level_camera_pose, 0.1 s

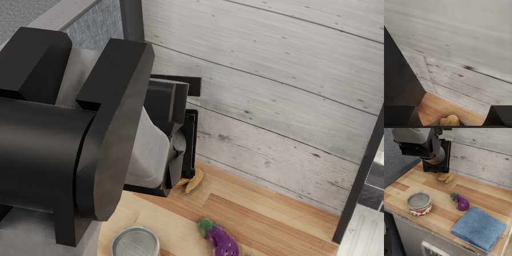R -32 596 513, 9 61 79, 99 0 -11, 26. Camera 612, 0 71 70, 100 0 0
R492649378509561579599500489026

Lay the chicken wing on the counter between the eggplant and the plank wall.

R494639377513556582599499485004
